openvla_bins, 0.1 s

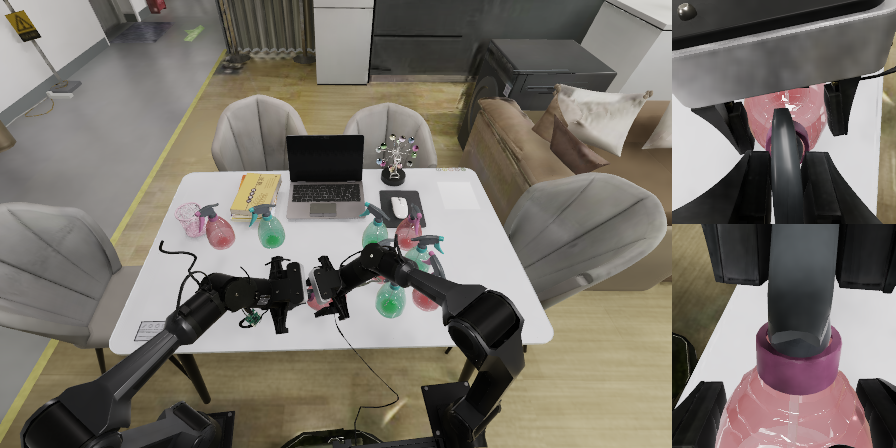R -53 187 794, -68 51 52, -34 -85 40, 66. L -87 164 724, 50 21 84, 12 94 -31, 14. Camera 864, 0 -66 -75

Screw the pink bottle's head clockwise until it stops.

128 128 128 128 128 128 126 128 128 128 128 128 129 0
